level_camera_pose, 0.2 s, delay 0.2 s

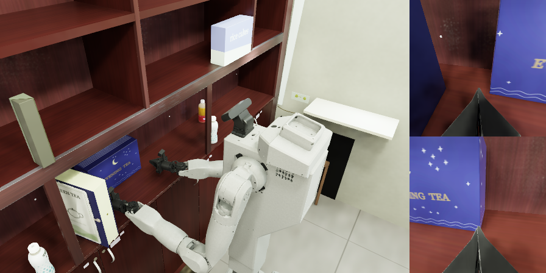R -333 1207 1488, -92 6 40, 40 1 92, 0. L -559 1214 1172, -92 8 38, 38 -1 93, 0. Base. Camera 1292, 0 56 83, 100 0 0
R417802622408506540540501592000 L360804543408508538538499593000 B500500500

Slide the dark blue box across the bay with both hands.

R418802625409505542542500591000 L360804543408508538538500593000
